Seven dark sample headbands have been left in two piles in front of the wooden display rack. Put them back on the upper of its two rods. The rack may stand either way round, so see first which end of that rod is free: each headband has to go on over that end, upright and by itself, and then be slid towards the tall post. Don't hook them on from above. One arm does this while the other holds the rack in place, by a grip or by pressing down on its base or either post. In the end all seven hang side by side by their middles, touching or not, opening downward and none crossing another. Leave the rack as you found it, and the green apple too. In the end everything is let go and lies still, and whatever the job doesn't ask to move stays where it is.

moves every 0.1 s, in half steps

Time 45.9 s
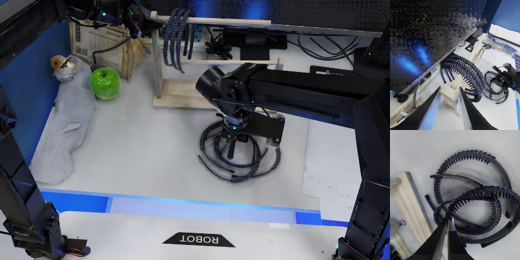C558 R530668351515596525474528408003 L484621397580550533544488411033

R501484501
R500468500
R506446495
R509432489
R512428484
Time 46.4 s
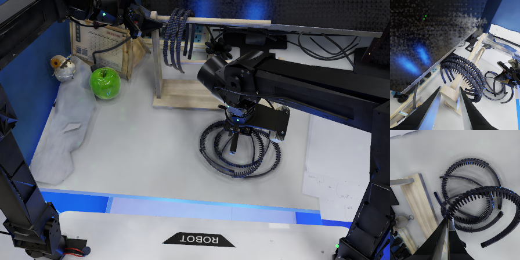C558 R531660351515596525474528408003 L484621397580550533544488411033

R514434482
R512450484
R509466486
R503482492
R502490496
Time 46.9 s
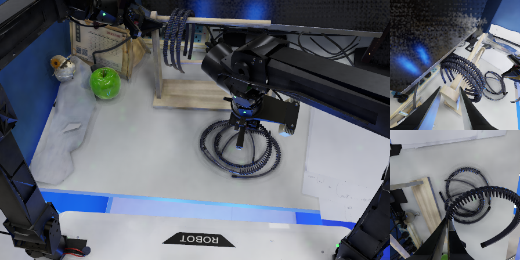C558 R533650348515596525474528407003 L484621397580550533544488411033

R501494499
R501494499
R500494500
R500494500
R500496500
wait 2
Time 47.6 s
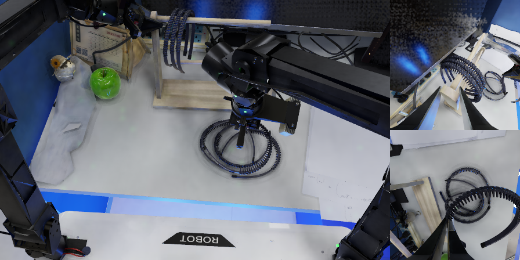C558 R533650348515596525474528408003 L484621397580550533544488411033

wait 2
R503488500501492510497
R507478502499482520497
R511460503505460539497
R512450505511442552497
R512436508532426554497
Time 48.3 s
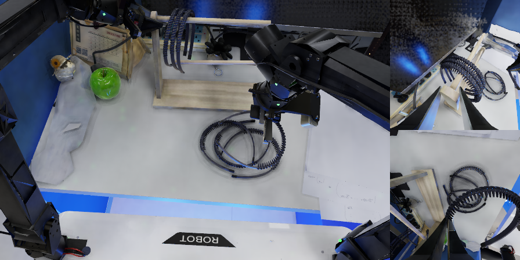C558 R537643348490596528485526405003 L484621397580550533544488411033

R509432510550418552497
R507432510567416542497
R505432514580420533497
R504432513591426521497
R506430513598432514497
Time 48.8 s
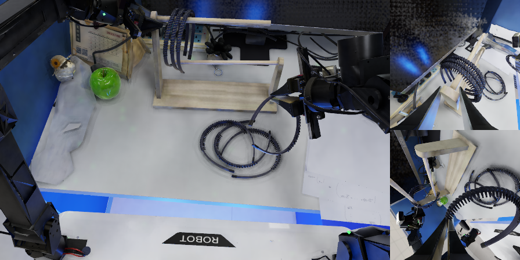C558 R543629350442566548520568430003 L484621397580550533544488411033

R507430510603438501497
R508430509608444492497
R509430513610450482497
R512434516610456476497
R513436523611458474497
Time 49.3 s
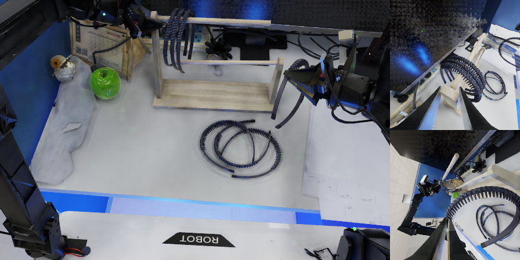C558 R547616353423528558540591508003 L484621397580550533544488411033

R512440532609458472497
R511446554602462473497
R510448574596466476497
R507458595576476480497
R504470606558482483497
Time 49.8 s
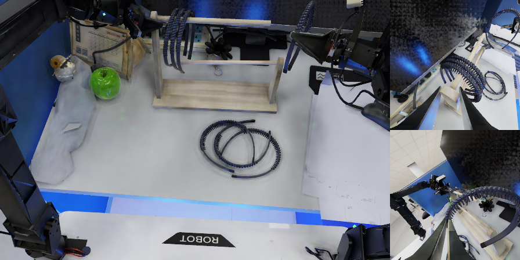C558 R551605372413505548543552573003 L484621397580550533544488411033

R480490582540480488497
R456508553530476492497
R443528511520478495497
R447542491513486496497
R451548482509494498497
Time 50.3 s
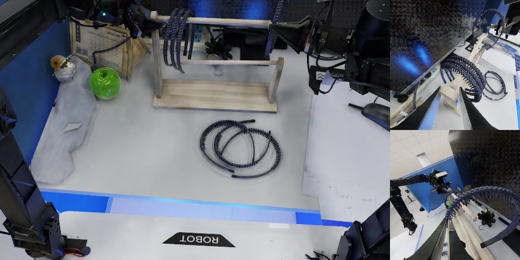C558 R541611380407503537535540585003 L484621397580550533544488411033

R454552485507498499497
R451548487510496499497
R448546487511492498497
R435536491516484497497
R422532494519480497497
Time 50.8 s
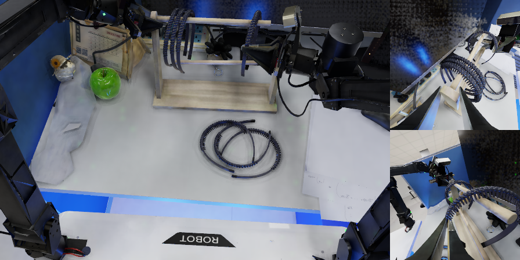C558 R529622377406503533531537587003 L484621397580550533544488411033

R405518502520484495497
R395508506521488497497
R396502510520492495497
R402506510516496497497
R423506510516498497497
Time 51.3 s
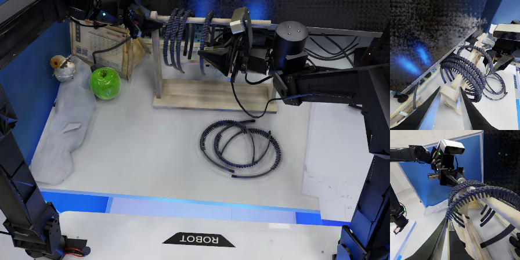C558 R503626379403503524524525594003 L484621397580550533544488411033

R439510509514498498497
R460512506514500498497
R473512506514502498497
R486504502513500499497
R493500498508498500497
